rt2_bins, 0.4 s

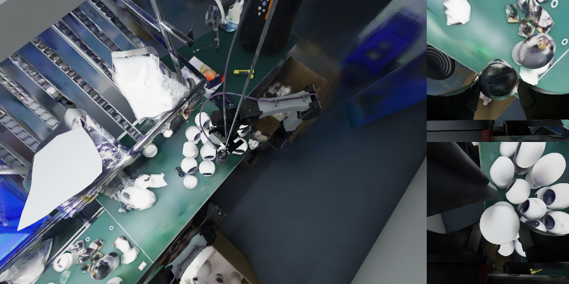R 202 -24 323, -7 57 -82, 99 -7 -13, 82. L 177 835 237, 46 31 -83, 57 -82 1, 81. Camera 133 155 1114, 15 -18 -97, -77 -64 0

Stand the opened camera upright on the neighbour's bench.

0 128 128 128 128 128 128 90 128 128 128 128 128 128 90
